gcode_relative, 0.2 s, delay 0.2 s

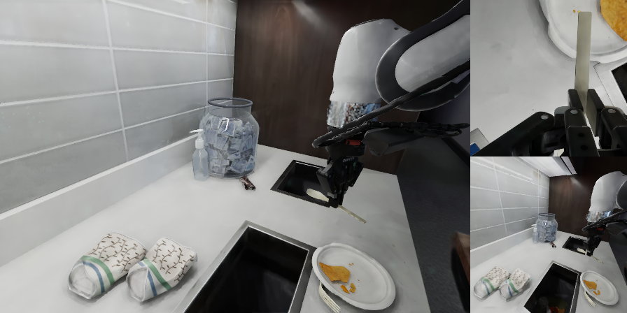R 419 13 117, -8 5 -100, 44 90 1, 11. Camera 395 498 399, 47 -79 -40, -85 -53 5

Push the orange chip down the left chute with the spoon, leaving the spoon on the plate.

G91 G1 X-2.7 Y1.4 Z0.8 A0.0 B0.1 C1.1 S0.0
